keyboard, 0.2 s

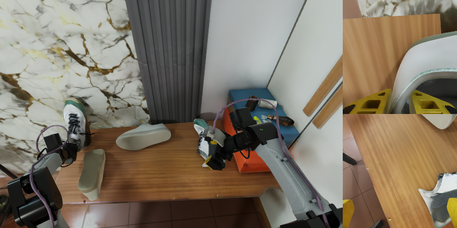R 148 606 373, -57 79 21, 38 3 93, 94. L -527 801 506, -15 75 65, 14 -63 76, 16. Camera 872, -1 72 69, 100 2 0

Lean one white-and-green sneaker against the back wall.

R> x1 L> f4 j1 x16
